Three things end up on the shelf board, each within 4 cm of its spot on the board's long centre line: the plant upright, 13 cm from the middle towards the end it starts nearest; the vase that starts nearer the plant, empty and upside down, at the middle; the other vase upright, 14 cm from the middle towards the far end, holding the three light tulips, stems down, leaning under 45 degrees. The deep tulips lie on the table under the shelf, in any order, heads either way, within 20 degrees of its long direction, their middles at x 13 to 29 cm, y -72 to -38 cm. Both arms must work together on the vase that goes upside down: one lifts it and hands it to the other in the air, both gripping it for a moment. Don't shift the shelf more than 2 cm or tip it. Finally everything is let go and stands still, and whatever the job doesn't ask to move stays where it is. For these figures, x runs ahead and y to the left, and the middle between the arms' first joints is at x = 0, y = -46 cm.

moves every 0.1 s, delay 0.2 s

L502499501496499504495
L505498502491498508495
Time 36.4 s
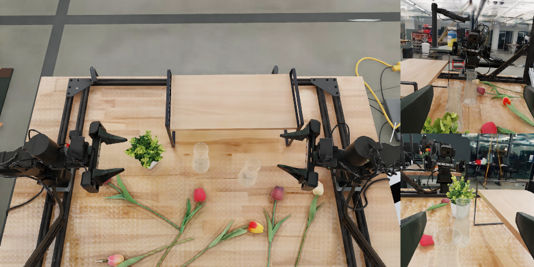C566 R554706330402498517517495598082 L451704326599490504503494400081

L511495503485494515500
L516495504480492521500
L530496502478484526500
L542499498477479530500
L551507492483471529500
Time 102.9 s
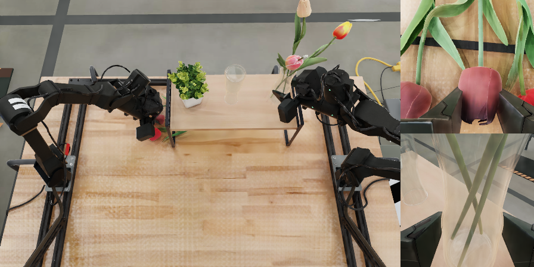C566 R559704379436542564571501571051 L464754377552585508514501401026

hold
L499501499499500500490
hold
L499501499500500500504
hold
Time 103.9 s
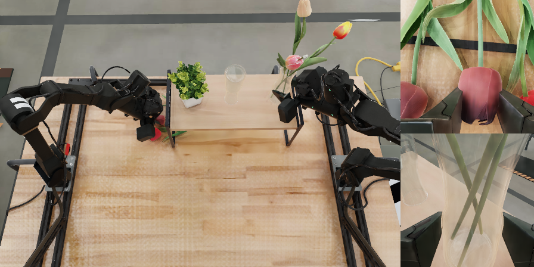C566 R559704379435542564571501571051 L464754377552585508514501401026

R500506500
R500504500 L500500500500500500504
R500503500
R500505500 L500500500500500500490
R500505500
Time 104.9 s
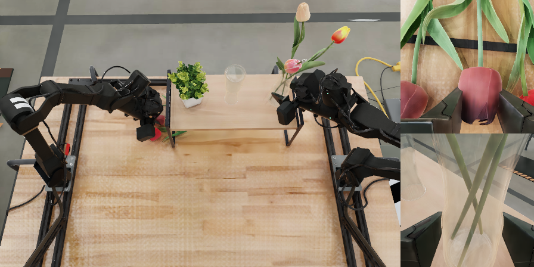C566 R559708379435541564571501571050 L464754377552585508514501401026

R500508500
R500500500500500500490 L500500500500500500490
R500500500
R501502500 L500500500500500500504
R500503500
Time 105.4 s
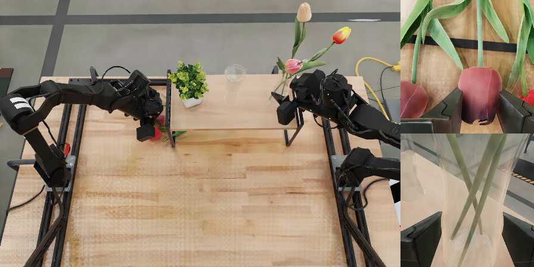C566 R559707380435539565571501571051 L464754377552585508514501401026

L500500500500500500490
R500503500
R501502499500500499531 L500500500500500500521
R501502499500500499531 L500500500500500500521
R501501500500500500527 L497494500500500500515
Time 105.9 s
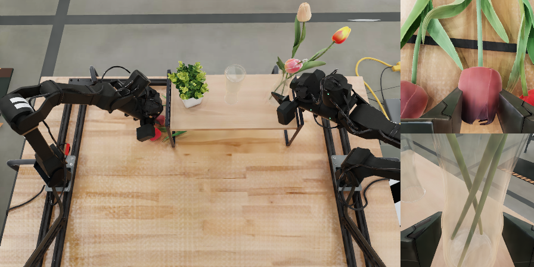C566 R559708380435539565571501571052 L464754377552585508514501401028

R501501500499500500508 L493488500
R504500495 L487477500
R509496491 L483470499
R516493483 L480460499
R522493478 L478454498
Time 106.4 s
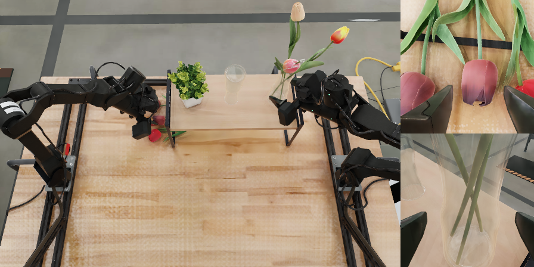C566 R560707379435540564571501571081 L461748377552585508514501401046

R526483474 L480456497
R527474473 L483463497
R524470476 L488473497
R520473481 L491480497
R515479487 L495490498
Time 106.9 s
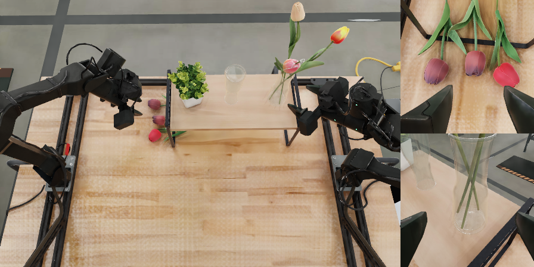C566 R570700368435540564571501571081 L452730376552585508514501401046

R511486491 L498497500
R506494495
R502498498
hold
hold
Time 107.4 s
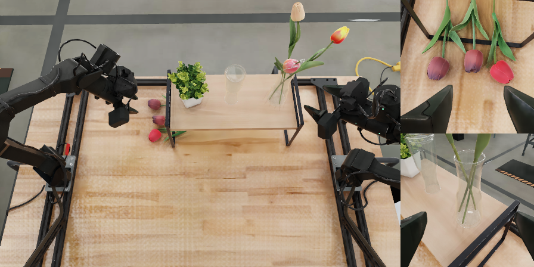C566 R577690362434538565571502571081 L450725375552585508514501401046

hold
hold
hold
hold
hold
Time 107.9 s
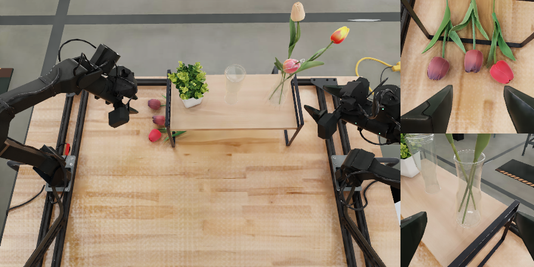C566 R578690362434538565571502571081 L450725375552585508514501401046

hold
hold
hold
hold
hold
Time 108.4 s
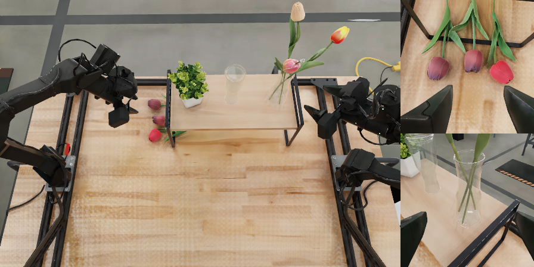C566 R578690362434538565571502571081 L450725375552585508514501401046

done
